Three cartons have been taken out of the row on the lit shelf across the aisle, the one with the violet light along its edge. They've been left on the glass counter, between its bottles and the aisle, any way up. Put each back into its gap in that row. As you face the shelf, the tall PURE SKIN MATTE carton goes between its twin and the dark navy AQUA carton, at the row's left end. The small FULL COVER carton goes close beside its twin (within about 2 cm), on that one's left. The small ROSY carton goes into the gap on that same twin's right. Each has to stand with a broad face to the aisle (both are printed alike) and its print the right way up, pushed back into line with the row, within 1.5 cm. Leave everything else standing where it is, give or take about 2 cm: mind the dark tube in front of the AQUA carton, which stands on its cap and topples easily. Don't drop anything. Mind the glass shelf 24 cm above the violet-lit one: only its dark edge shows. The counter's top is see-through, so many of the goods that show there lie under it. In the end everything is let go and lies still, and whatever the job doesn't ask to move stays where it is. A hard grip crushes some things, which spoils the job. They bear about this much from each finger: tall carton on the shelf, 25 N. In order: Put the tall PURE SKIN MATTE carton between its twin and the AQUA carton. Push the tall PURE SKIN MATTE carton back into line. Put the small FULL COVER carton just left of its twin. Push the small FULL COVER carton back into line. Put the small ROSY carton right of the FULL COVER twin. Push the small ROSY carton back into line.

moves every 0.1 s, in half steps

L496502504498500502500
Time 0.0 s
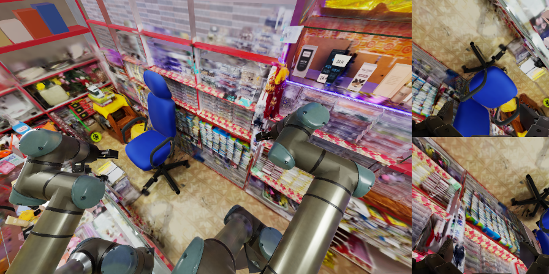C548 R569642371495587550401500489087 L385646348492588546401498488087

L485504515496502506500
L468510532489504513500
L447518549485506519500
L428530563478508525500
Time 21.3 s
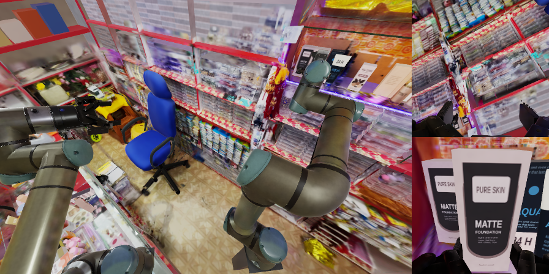C548 R633599446547540579586499449061 L416592363567538564447463577087

R511518513
R513522515
R509516509
R506508504
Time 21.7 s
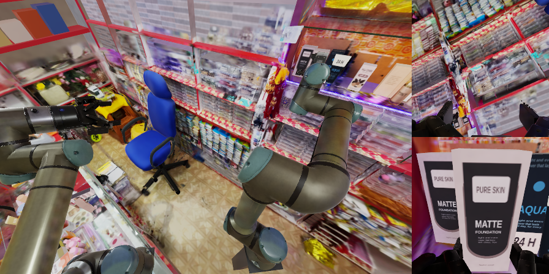C548 R634602448547539579586498450061 L416592363567538564447463577087

R506502504
R506502504
R508500507
R512502507
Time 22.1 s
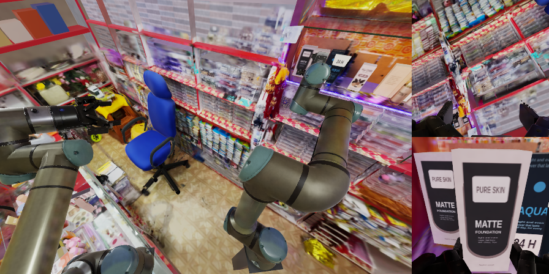C548 R635602449547539579586498450061 L416592363567538564447463577087

R513502509
R513502509
R511502511500506500500
R509502511500514500500
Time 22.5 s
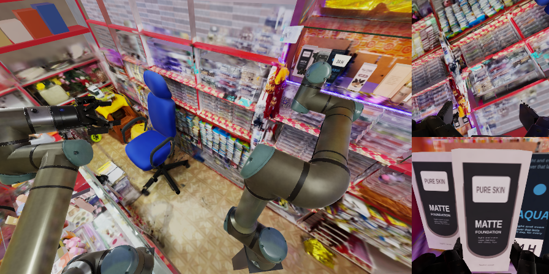C548 R638602450549539578585498448061 L416592363567538564447463577087

R505502512500520500500
R503502512500522500500
R503504508500514500500
R502506504
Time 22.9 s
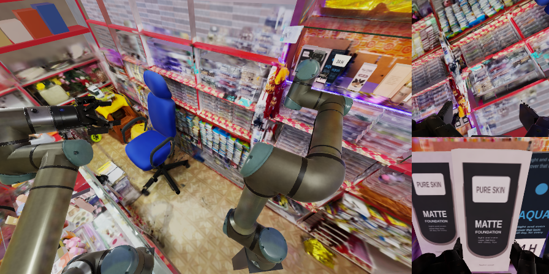C548 R638602452557539572579498439061 L416592363567538564447463577087

R500506500
R500508500
R500506500498500502508
R500502500500500500508
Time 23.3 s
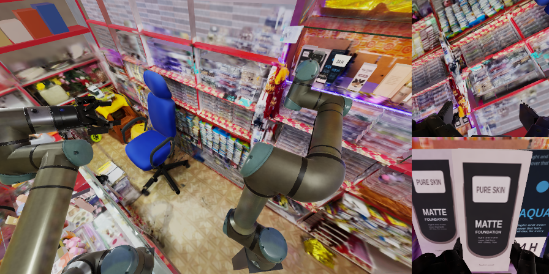C548 R638603452557540572579498439064 L416592363567538564447463577087

R500502500500500500508
hold
hold
hold
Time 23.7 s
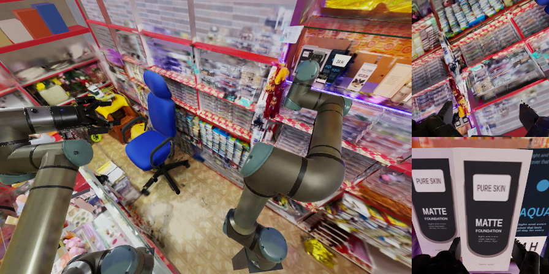C548 R638603452557539572579498439069 L416592363567538564447463577087

hold
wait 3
R495504492
R487508483
R482510475
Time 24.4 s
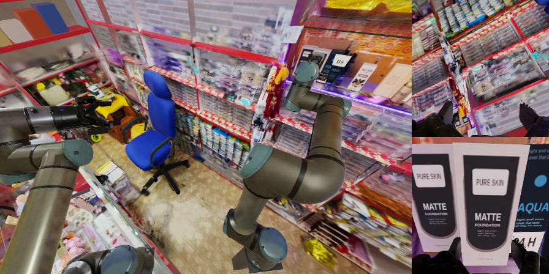C548 R637604450557539572579498439069 L416592363567538564447463577087

R480508475
R480510475500500502500
R481510479
R489504487500500502460
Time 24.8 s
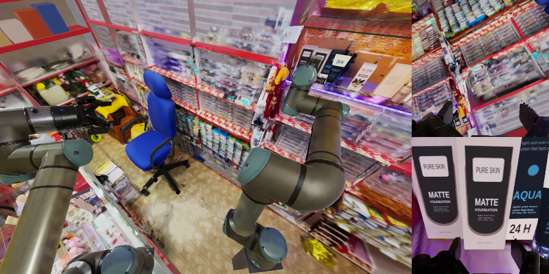C548 R634606446557540572579498438068 L416592363567538564447463577087

R494502496500498500460
R498498500500498500460
R498498500500500500467
R500498500500500500483
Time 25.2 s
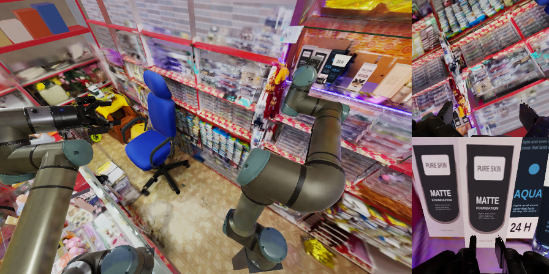C548 R634606446557540572579498439024 L416592363567538564447463577087

R500500500500500500492
hold
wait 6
R504502504
R509504511
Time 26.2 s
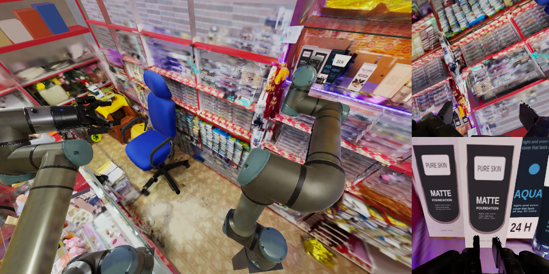C548 R634606446556540572579498439020 L416592363567538564447463577087

R515502519
R518500525
R520498527
R516500523
